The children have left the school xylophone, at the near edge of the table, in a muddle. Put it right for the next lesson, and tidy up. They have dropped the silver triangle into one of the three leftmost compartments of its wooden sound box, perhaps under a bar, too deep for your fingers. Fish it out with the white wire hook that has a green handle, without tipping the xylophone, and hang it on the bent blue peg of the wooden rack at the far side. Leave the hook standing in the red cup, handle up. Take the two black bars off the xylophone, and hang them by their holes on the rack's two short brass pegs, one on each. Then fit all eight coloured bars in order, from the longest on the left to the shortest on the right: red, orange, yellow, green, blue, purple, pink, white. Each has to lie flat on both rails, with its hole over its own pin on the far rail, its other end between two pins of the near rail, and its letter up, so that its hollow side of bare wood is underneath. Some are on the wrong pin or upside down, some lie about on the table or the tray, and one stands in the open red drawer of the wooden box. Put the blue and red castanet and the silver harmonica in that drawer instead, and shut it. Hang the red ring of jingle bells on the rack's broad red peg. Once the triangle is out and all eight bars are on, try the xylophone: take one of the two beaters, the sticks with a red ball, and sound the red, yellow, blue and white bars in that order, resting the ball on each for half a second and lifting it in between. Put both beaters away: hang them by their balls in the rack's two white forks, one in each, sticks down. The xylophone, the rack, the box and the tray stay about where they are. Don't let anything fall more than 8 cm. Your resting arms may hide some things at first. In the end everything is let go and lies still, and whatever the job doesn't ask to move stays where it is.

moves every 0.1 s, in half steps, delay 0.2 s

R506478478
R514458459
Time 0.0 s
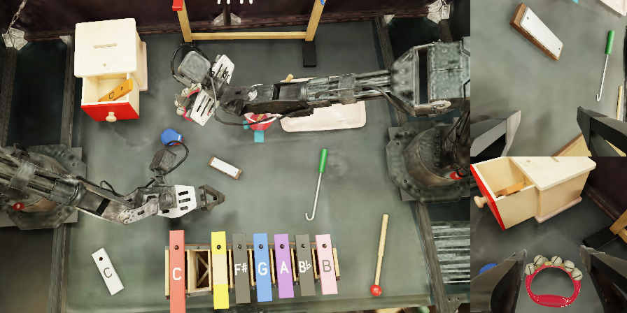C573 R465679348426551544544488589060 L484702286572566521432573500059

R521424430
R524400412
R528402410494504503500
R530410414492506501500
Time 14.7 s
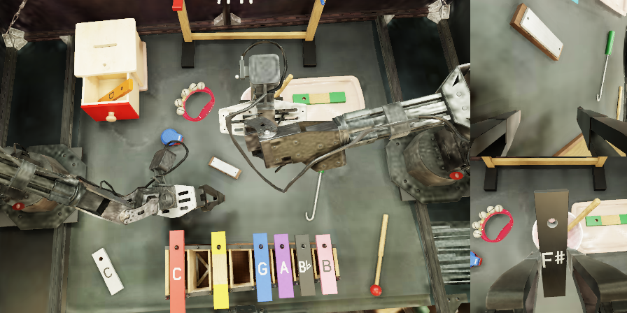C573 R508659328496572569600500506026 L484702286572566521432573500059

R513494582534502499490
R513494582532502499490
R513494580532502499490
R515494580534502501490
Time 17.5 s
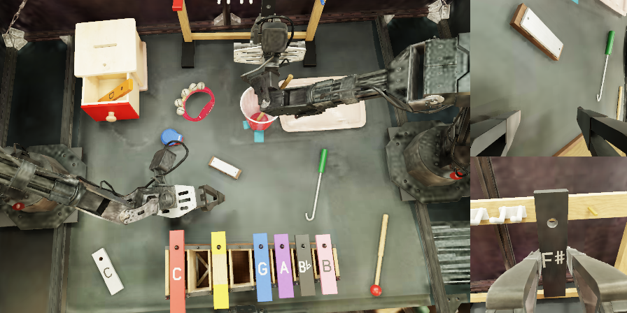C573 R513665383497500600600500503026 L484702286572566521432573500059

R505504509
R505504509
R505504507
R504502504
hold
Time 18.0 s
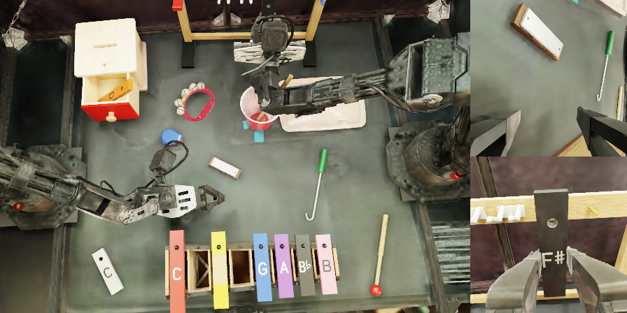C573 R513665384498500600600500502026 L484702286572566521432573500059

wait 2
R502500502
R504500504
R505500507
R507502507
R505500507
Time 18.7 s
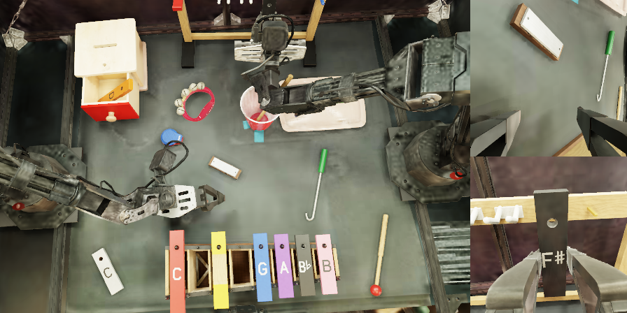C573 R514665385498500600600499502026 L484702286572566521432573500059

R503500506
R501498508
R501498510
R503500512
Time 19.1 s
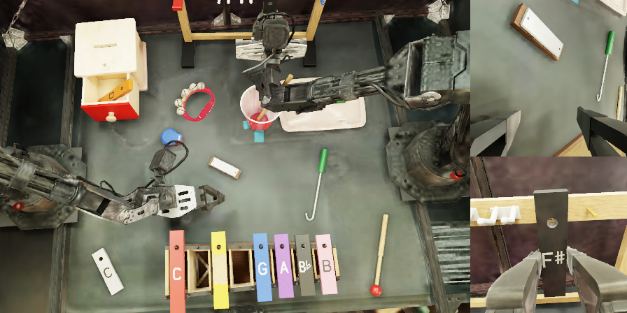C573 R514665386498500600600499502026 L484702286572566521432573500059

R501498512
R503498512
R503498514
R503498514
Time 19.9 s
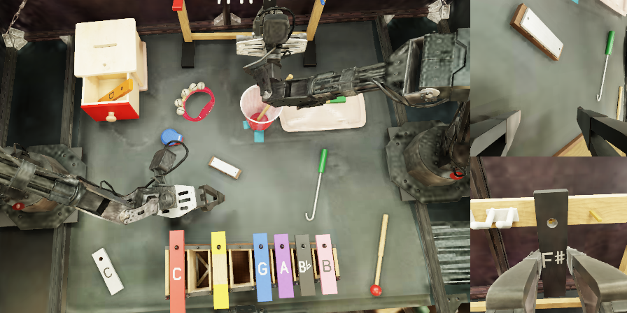C573 R514666389497500600600498503026 L484702286572566521432573500059

R499498516
R499496512
R499496508
R500496504
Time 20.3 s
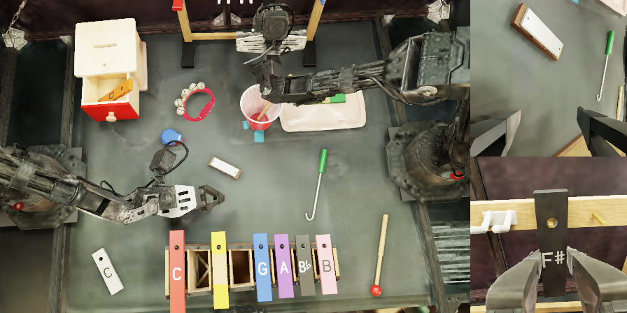C573 R514666391498500600600499502026 L484702286572566521432573500059

R498496504
R500496504
hold
hold
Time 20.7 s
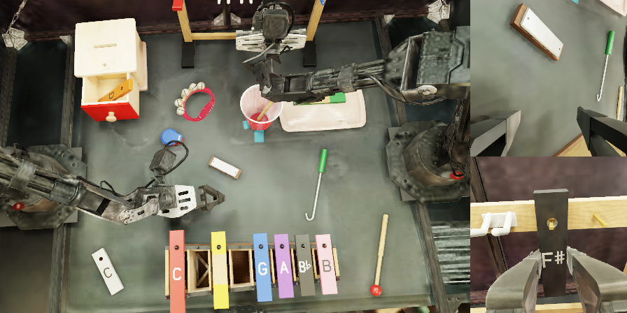C573 R514666392498500600600499502026 L484702286572566521432573500059

hold
R500500500500500500514
R500500500500500500514
R500500500500500500511
hold
R496500496
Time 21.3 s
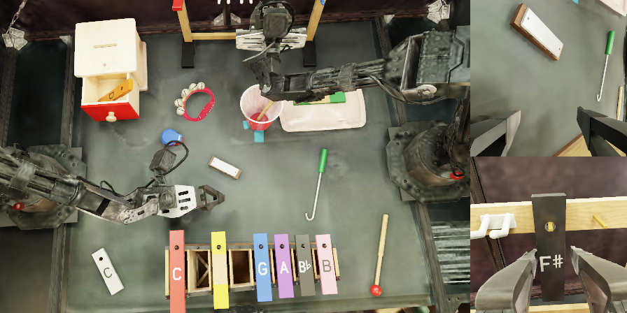C573 R515665392498500600600500502038 L484702286572566521432573500059

R496500496
R496500496
R498500480 L510486505491492493500
R499500464 L517472508481484488500
R499498444498498498500 L527454513474478481494
R502496436497494494500 L535440515470474477494
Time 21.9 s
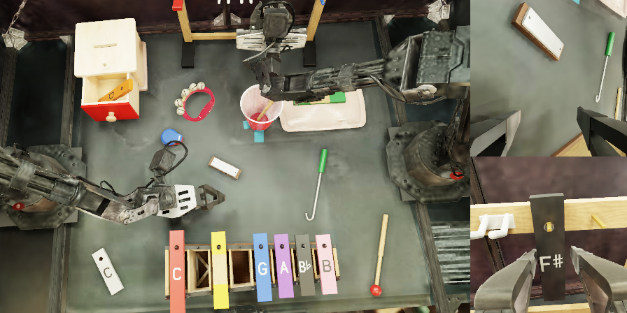C573 R515665391499500600600500501038 L484702286572566521433574496059

R511484449485500485505 L541432518468474475493
R518476461476506480505 L540430520468474475500
R522470474466508479508 L540430524468474475494
R518466478464506481506 L538432524468476475495
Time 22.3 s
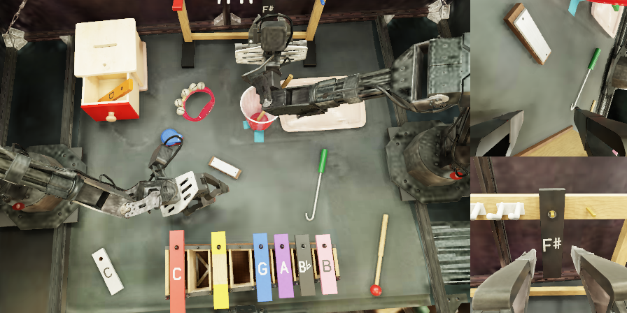C573 R515664382498505600600493502041 L488695289575562521444578472052

R514462477461500484508 L540434528468474475500
R512464475459498486505 L539440532468472475500
R512464475459492488507 L543446538468472477500
R512466477461490488505 L542452542468472479500
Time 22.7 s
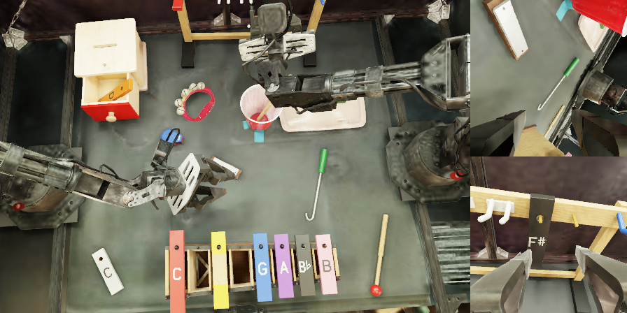C573 R518659379504527596597478502051 L493687293579557523460576449047

R512470477461486490506 L543462552468472481500
R516472479463484491500 L543474556469470483500
R516476479465480491500 L543482560471470483500
R516480479465478491500 L543484560471470483500
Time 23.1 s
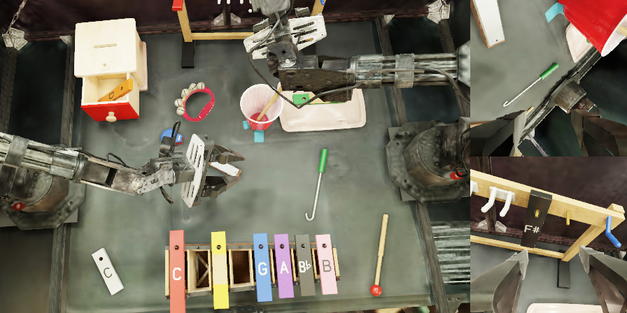C573 R521654374501549587594469516058 L499681301580553526479567429047

R516484477467474493500 L540484562469470483500
R516486475469474493500 L540484564469470483500
R517492473470472493500 L538486566471470483500
R519498470470470493500 L536486568472470481500
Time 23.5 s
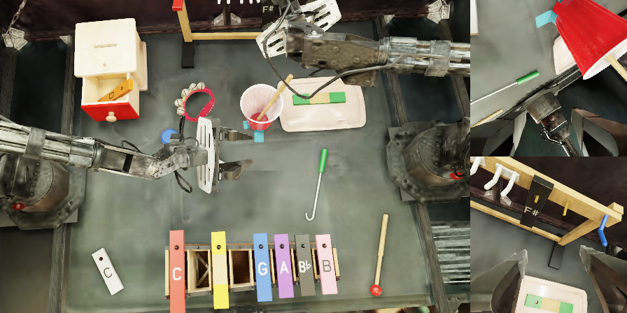C573 R524650370494566575587467537059 L505681311579552532499553415047

R521502470472468495500 L534484567472472481500
R523510468472466493500 L534482569474472481500
R523510468474464496500 L532482571474472479500
R523512468476464498500 L530482569472472479500
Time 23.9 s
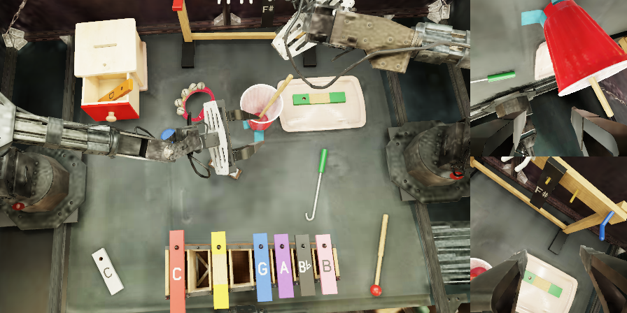C573 R527648365484578561575470558059 L510681322577551537520537409047

R525512468478464500500 L528480569474474479500
R523516466478464500500 L525478573474472478500
R523520466480462502500 L522480564476474480500
R519524466480462504500 L519480558480478480500
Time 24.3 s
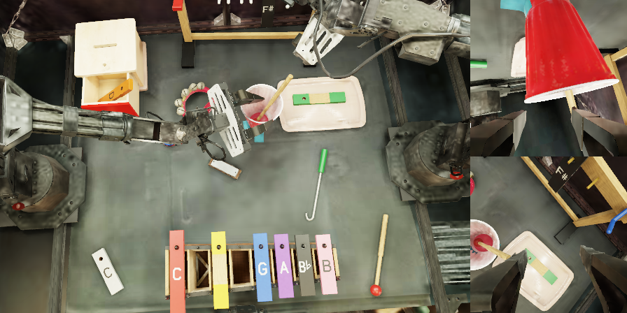C573 R532648360473585545558477578059 L514680334575550542538519409047

R519530468479462506500 L515478536487488487500
R517534469481464508500 L512480517495496491500
R515542471481464510500 L509480507499498494500
R513548469481462512500 L510480505499498494500
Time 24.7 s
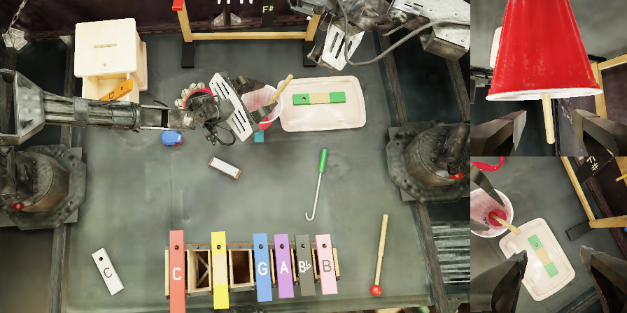C573 R536651355462588528536486592059 L516680342574549545549506413047

R513554471483466514500 L510480505
R513558473484468517500 L508480505
R508542483487482513500 L506486503
R505538484489488513500 L504488502
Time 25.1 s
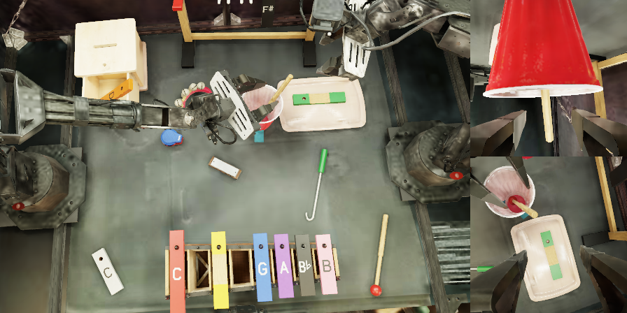C573 R539657350452587511512494599059 L516679342574549546550505413047

R506538482491488513500 L502490502
R505540484491488513500 L502494502
R505530490491494509500 L500494502
R503528490493496509500 L500496502
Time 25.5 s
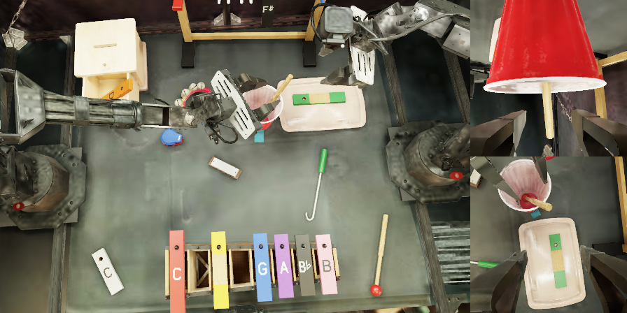C573 R541663347444583502499497600059 L517679342575548545550504413047

R503526490495496508500 L500496502
R503528490495498508500
R503528492493498507500
R503526490493498507500
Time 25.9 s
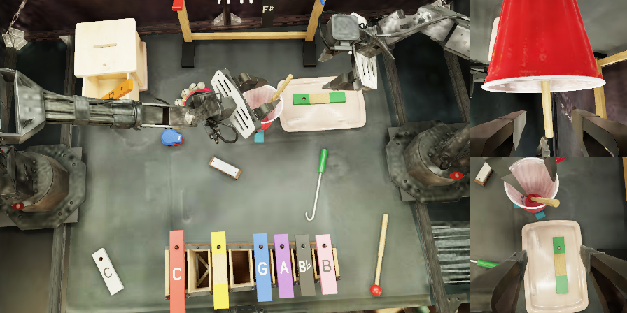C573 R542665346440580499494497600059 L517678343575548546550504413047

R505526492493498507500
R503520494493500505500
R500516498494502501500
R498514498494504499500
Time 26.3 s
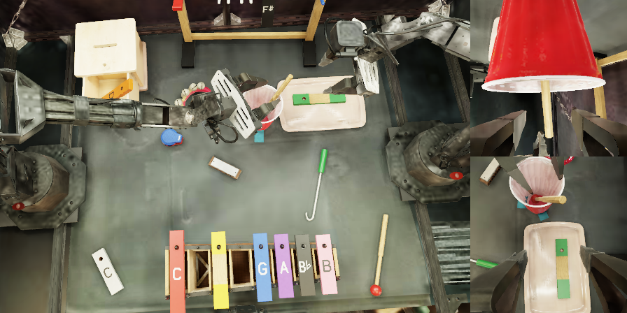C573 R542668345436577496491497600059 L517678343575548546550504414047

R498514498494504499500
R500514498494504499500
R500514496494502499500
R498510498
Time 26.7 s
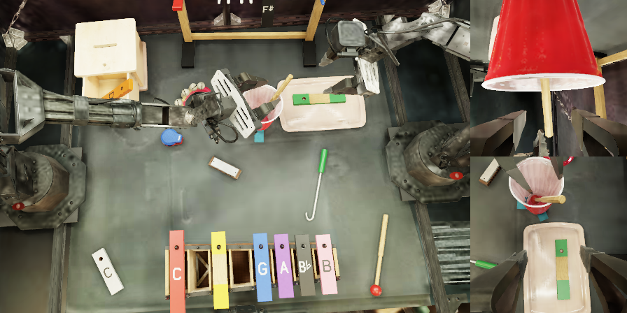C573 R542668345436576496491497600059 L517678343575548546550504414047

R500506500
R500504500
hold
hold
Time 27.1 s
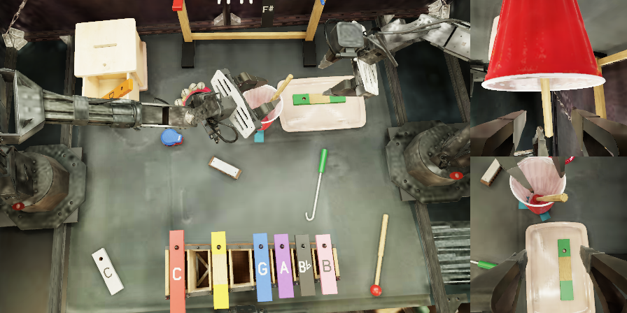C573 R542669345436576495492499600059 L517678343575548546550504414047

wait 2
L506510503496496498500
L512518505490492497500
L512520505492492497500
L514526505494496499500
L516526505
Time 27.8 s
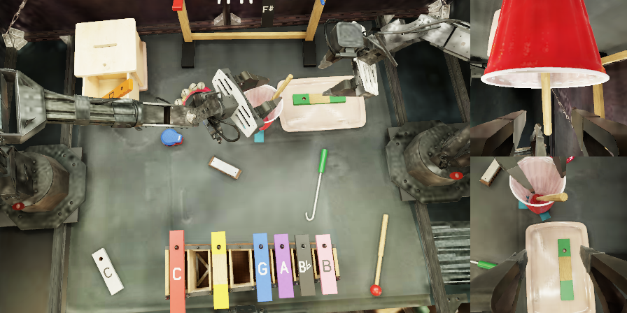C573 R542669345436577495492500600059 L518678343575547546552501415047

L516528505496498502500
L510524505
L510522505
L511524507
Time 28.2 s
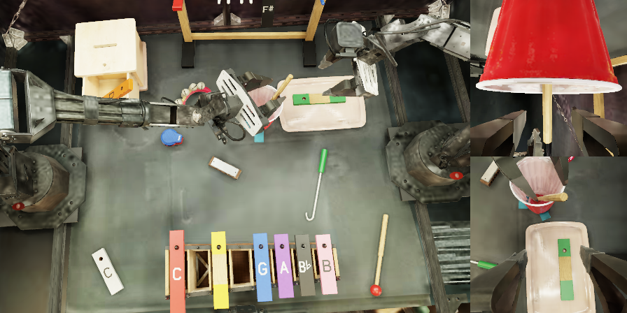C573 R542669345436577495492500600059 L520679344575547547553499415047

L513524507
L510524505
L506518505
L504518500
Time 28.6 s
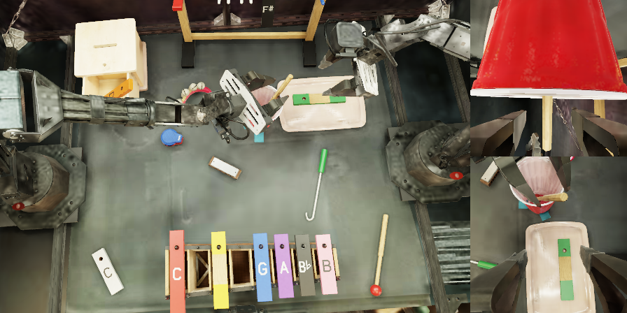C573 R542669345436577495492500600059 L522681345575548547554498416047

L502518500
L500518498
L502516498
L500512500
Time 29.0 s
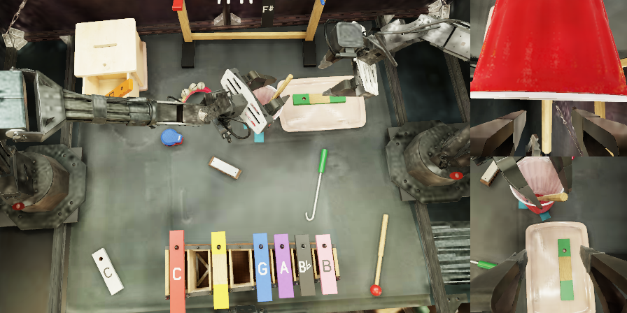C573 R542669345436577495492499600059 L522681346575548547554498416047

L502508498
L500504498
hold
hold
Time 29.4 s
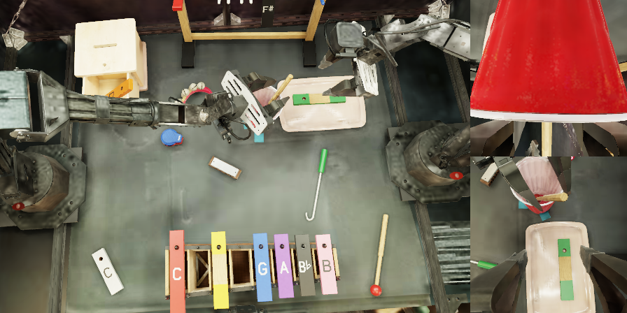C573 R542669345436577495492499600059 L522683346574549546554498416047

hold
L500500500500500500460
L500500500502500500460
L500500500500500500467
L500502498500502502487
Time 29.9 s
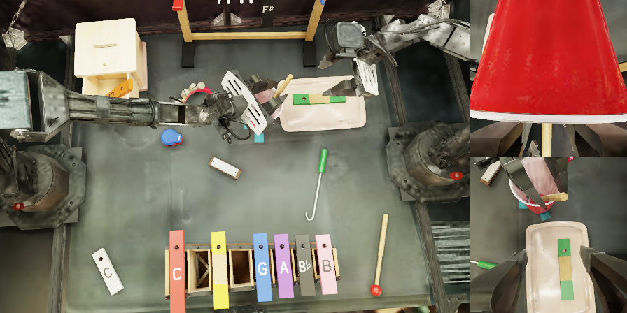C573 R542669345436577495492499600059 L522683346574548547554498416023

L500502496500502502491
L500500498500500500492
L500500498500500500492
hold
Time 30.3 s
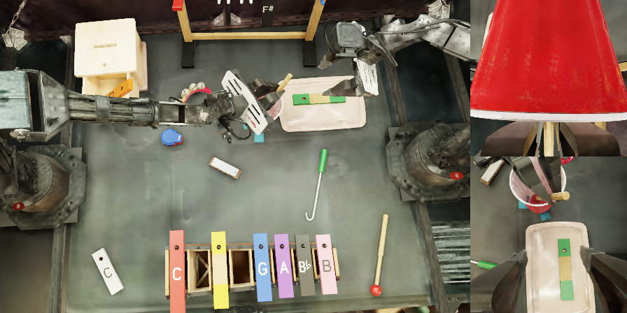C573 R542669345436577495492499600059 L523683346574549547554498416009

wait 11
R497472508 L504478504
R493446515 L509454507
R483408531 L513434509
R478386540 L517414512499498494492
R473382554501502510500 L517408514497498492492
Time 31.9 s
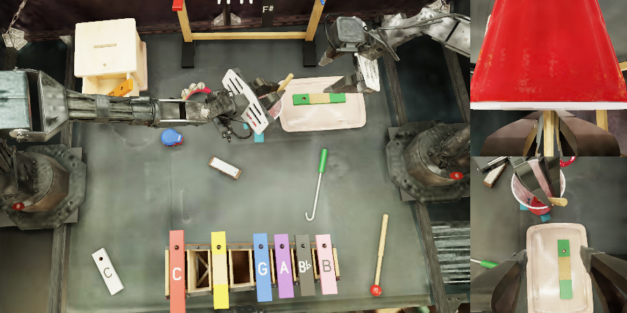C573 R542665346436577494491500600059 L523681346573551546553501415009

R468384561503502516500 L515410515497496492492
R466408565500502522500 L514404517497496492492
R464426563500500526500 L514400517497496492492
R464450561499502530500 L509396513502498498492
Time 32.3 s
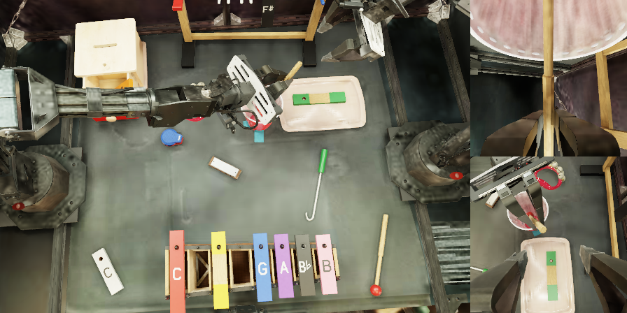C573 R537647354432573494492501600059 L526670347573550546552502415009

R466464559501502532500 L501394510508500503492
R466474559501502532500 L484420501517504512491
R466478559499502534500 L471446491522508520491
R466480559499502534500 L463464483528510525491
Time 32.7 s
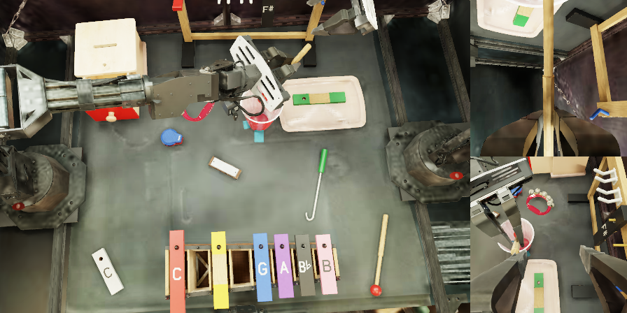C573 R531641364422562493491501600059 L527657349571551548551508415009

R466478559499502534500 L462474474530510525491
R468478559499502534500 L460482472532512527491
R469478557499502534500 L458488476533512529491
R481478536500502522500 L458490480533512531491
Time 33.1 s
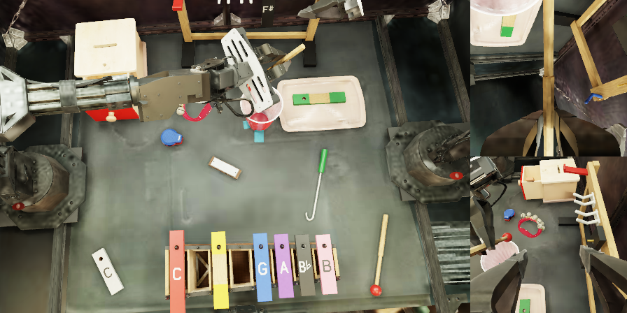C573 R525641373412546492491501600059 L521653347565555552544529415010

R492478519501502512500 L457490482533512531491
R497478506503500506500 L457490486533512531491
R500480504504500504500 L459490492533512531491
R500480504 L458490500533512531491
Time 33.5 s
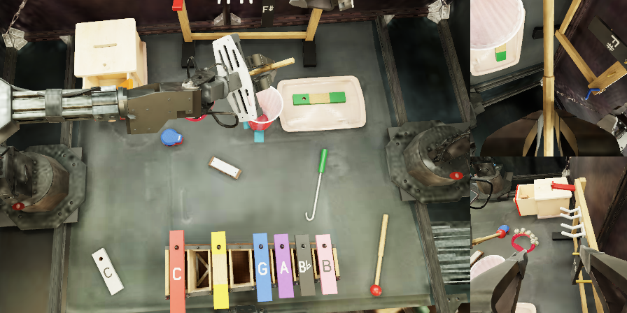C573 R522640379407536492492502600059 L514653344558556559530552420010

R500482502 L459492506533512531491
R502484502 L461490514533512531491
R502490500 L460492520533512531491
R500490498 L460490524533512531491
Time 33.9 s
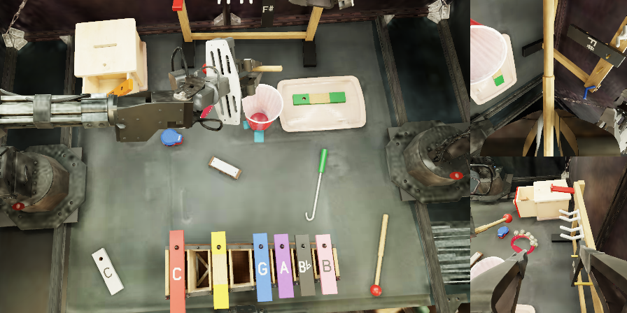C573 R521639379407535492492501600059 L507653344552556565512570430010

R500494498 L461492527533512531491
R500496500 L459492530535512533491
L459492534535510533491
L458494536535510533491
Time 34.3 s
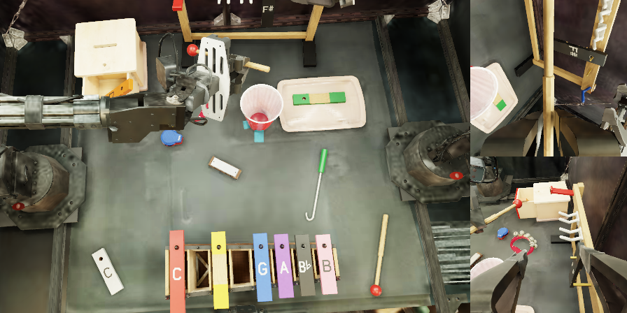C573 R522638379407535492492500600059 L501652347547552571492583444010

L456494538535510533491
L458494538535510533491
L460494537535510533491
L467498535535512533491
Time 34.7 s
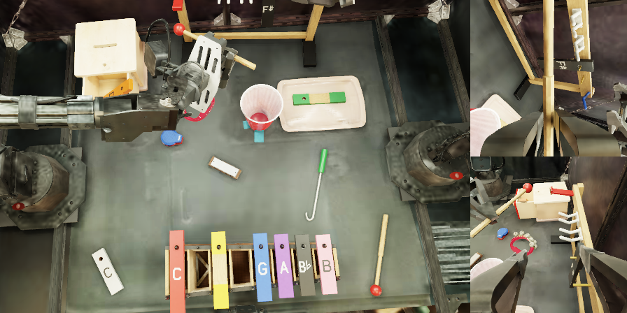C573 R522638379407535492492500600059 L494652352542547578472588462010

L471502535535512533491
L477508536535512533491
L483512537535512533491
L489522535537510536491
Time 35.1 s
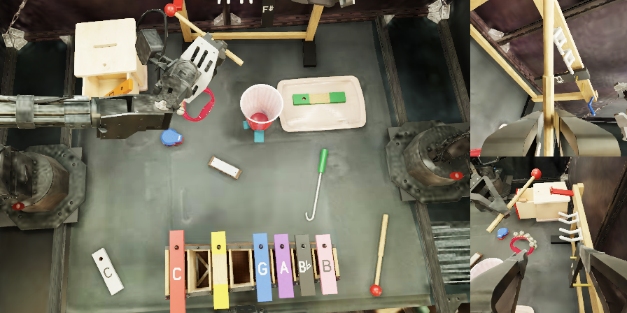C573 R522638379407535492492500600059 L489653357540539583453586481010

L497530534537510538491
L501538532535512539491
L503540534535512537491
L503540534535512537491
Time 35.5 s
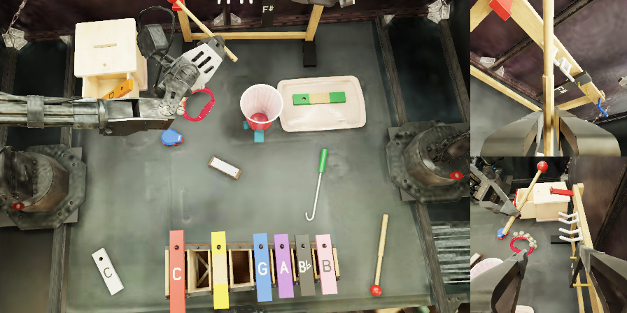C573 R522638379407535492492500600059 L488656362539530587438578501010

L503540534537512538491
L503540532537512540491
L505538533535512539491
L505538531535512537491
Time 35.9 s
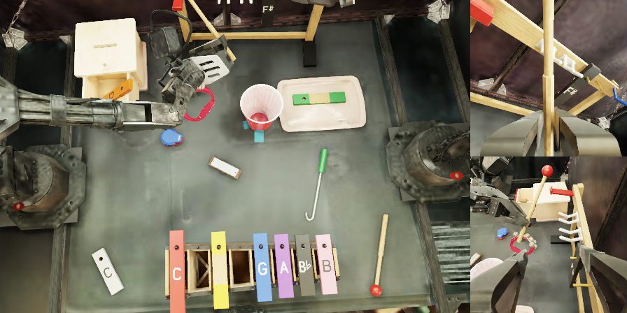C573 R522638379407535492492500600059 L489662368540521589424562520009

L503540532535510537491
L503540532535510535491
L503538530533512535491
L500526520524508526491
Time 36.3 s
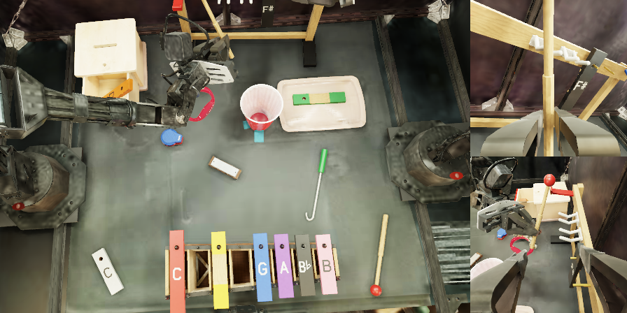C573 R522638379407535492492500600059 L490668373543512590415540535009

L498524518522506522491
L501524516520508522491
L501524516520506522491
L499520514516504518491
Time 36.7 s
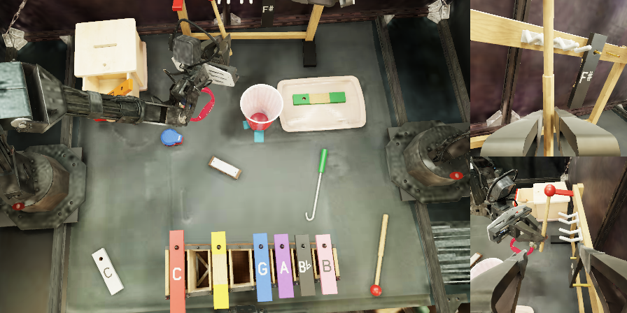C573 R522638379406535492492500600059 L491672376546505589413522544009

L499518512515504515491
L499514512513504513491
L499516514513504513491
L499516514515504515491
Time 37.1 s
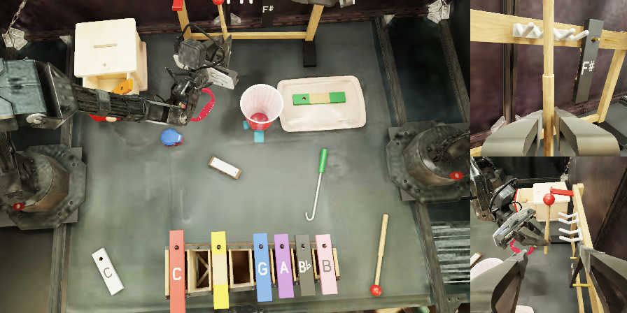C573 R522638379406535492492500600059 L491675378548502588413510548009

L499512510513504511491
L497506508507502507491
L497502506
L498504502
